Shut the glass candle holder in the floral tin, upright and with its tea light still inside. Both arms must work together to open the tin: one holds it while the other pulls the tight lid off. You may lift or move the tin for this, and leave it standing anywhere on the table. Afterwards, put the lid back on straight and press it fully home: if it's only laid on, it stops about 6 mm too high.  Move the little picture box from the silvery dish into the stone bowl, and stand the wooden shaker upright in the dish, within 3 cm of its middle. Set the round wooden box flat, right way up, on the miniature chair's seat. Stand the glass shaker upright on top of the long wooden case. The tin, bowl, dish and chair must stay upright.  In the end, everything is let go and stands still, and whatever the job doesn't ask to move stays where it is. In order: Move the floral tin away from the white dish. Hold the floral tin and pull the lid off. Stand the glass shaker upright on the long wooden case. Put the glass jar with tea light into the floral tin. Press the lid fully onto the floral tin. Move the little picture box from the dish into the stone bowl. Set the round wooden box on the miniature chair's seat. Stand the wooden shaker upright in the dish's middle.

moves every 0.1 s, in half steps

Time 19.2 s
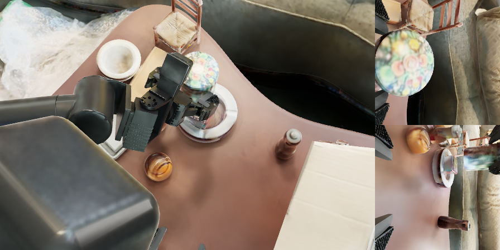C570 R499769286539534586591500459083e509687189 L506738364542565564584500445081e396681315

L499502441500514500490e476506479
L500506422499518499490
L497504449500512500490
L497504449500512500490
L499500438501516499490
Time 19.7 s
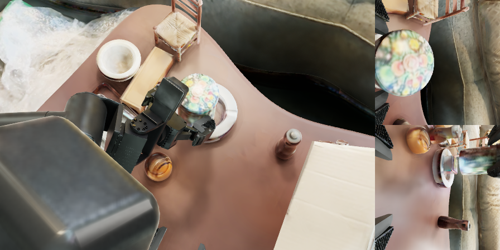C570 R499769286539534586591500459083e509687189 L506738350550564558576500435081e391681311

L498504421500520500490
L500504446500512500490
L500504449500512500490
L499502438499516499490
L498504421499520499490
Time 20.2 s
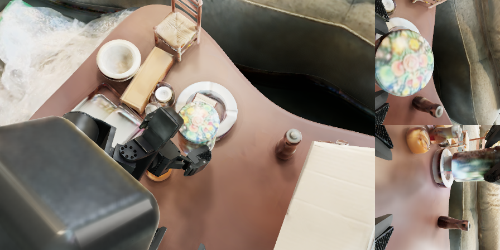C570 R499769286539534586591500459083e509687189 L506739336557564552567500426081e386681309

L498504448500512500490e486504482
L500506446500512500490e489504479
L501506436500516500490
L501508421499520499490
L498508448500512500490
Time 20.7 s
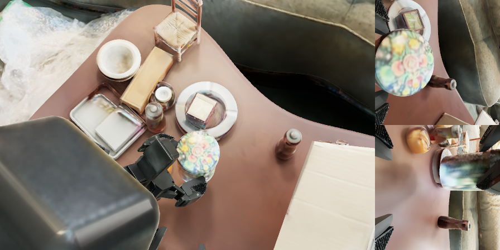C570 R499769286539534586591500459083e509687189 L505742318563564543556500417081e383681306

L499512451500512500490
L499518441500518500490
L499526426499522499490
L497520452499514499490
L495534466500512500490
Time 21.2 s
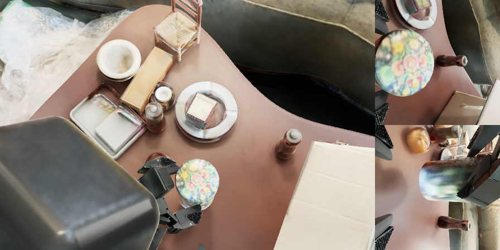C570 R499769286539534586591500459083e509687189 L505747306569564533544499410081e382681304

L500548470500514500490
L497554468499514501490e502508483
L500532479500508500490e501508484
L502524489501504499490
L504524493501504499490
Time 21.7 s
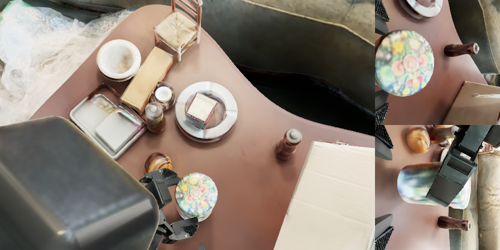C570 R499769286539534586591500459083e509687189 L505757301571564528536500407081e382682302

L502520491
L502516494
L504514496
L501516496
L503508497
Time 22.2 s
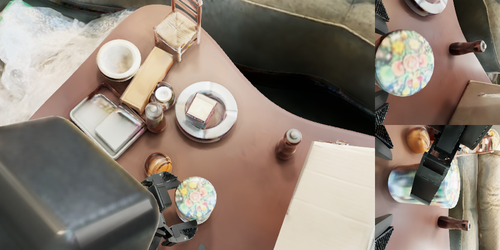C570 R499769286539534586591500459083e509687189 L504761300571564528536501407081e383683301

L504506496
L504508498
L503512497
L503512497
L504506496
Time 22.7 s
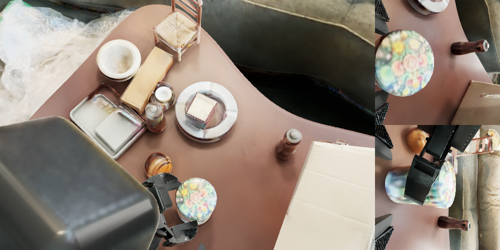C570 R499769286539534586591500459083e509687189 L505764300572564528536500407081e384684300

L503502497
hold
hold
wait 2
L500502497499502501514
hold
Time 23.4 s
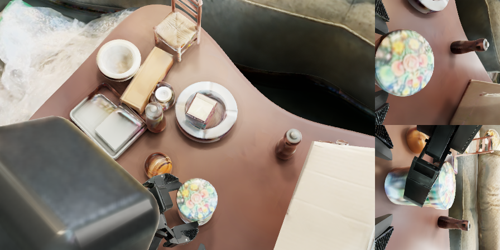C570 R499769286539534586591500459083e509687189 L505764300572564527535500406082e384684300

hold
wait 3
L497502500
L496506499
L483500495
L470494489
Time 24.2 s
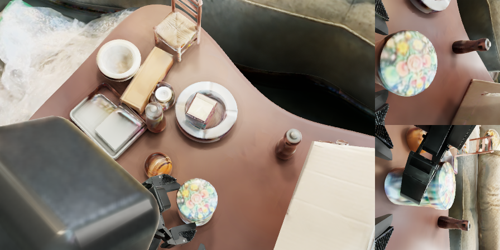C570 R499769286539534586591500459083e509687189 L503764299572564527535500406082e383683300

L462472485500502503500
L459456485499504504500
L476450494497512516500
L488458505497518527500
L508448521500520527500
